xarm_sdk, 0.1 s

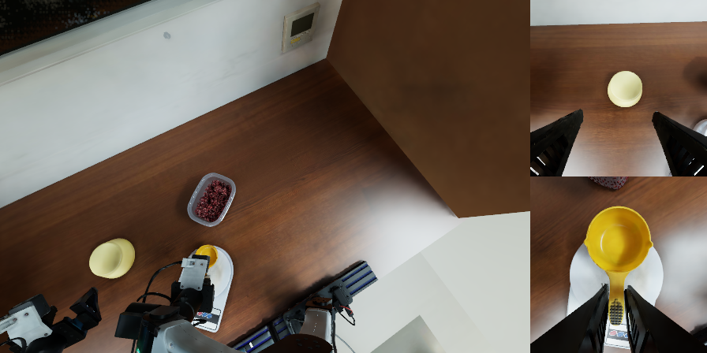R 229 -3 64, 27 -20 -94, -55 -83 2, 19. L 329 260 157, 69 -3 -72, -4 -100 0, 95. Camera 229 -204 718, 26 -14 -95, -48 -88 0
right.set_servo_cartesian([228.5, -2.9, 63.6, 178.9, -19.8, -33.3])
right.set_gripper_position(166)
left.set_servo_cartesian([329.5, 260.4, 156.6, -179.8, -43.9, -2.6])
left.set_gripper_position(842)

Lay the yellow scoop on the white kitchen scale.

right.set_servo_cartesian([234.3, -7.1, 60.5, 178.9, -19.8, -33.2])
right.set_gripper_position(407)
left.set_servo_cartesian([329.5, 260.3, 156.3, -179.8, -43.9, -2.6])
left.set_gripper_position(850)
